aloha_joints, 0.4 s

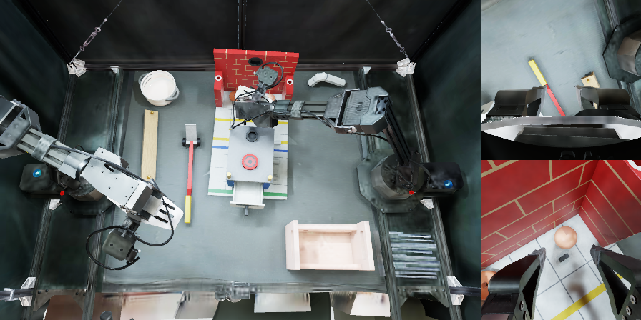R joints -19 37 -8 -42 80 120, 276 -86 42, 57 -41 -71, -56 -83 2, 54. L joints -27 -6 4 1 103 88, -118 209 242, 10 16 -98, 42 89 18, 34. Camera -256 16 965, 33 -1 -95, -1 -100 1
[-0.466, -0.111, 0.064, 0.010, 1.799, 1.539, 0.54, -0.333, 0.643, -0.143, -0.737, 1.394, 2.102, 0.86]

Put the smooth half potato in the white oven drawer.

[-0.457, -0.105, 0.062, -0.003, 1.781, 1.530, 0.55, -0.353, 0.631, -0.097, -0.781, 1.350, 2.140, 0.74]
